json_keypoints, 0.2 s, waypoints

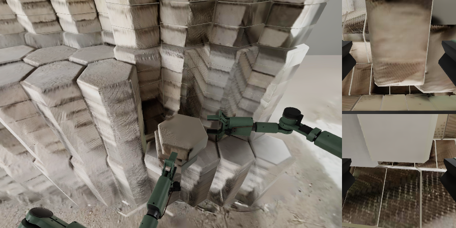R 640 -202 702, 24 96 -12, 3 12 99, 75. L 456 -37 702, 92 -38 -4, -4 2 -100, 75. Base. Head -4 42. Camera 103 -7 1254, 75 -4 -66, -5 -100 0
{"right": {"points": [611.6, -317.1, 716.4, 639.0, -207.3, 654.2, 641.9, -195.9, 748.9]}, "left": {"points": [345.0, 9.3, 707.1, 453.8, -35.8, 654.5, 457.7, -37.3, 749.1]}, "base": [0.0, 0.0, 0.000], "head": [-0.070, 0.732]}

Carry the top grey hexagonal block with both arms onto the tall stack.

{"right": {"points": [613.0, -317.4, 715.8, 640.1, -207.0, 654.5, 641.8, -196.1, 749.3]}, "left": {"points": [351.8, 33.7, 709.2, 458.4, -13.2, 653.6, 464.3, -15.8, 748.4]}, "base": [0.0, 0.0, 0.001], "head": [-0.068, 0.731]}
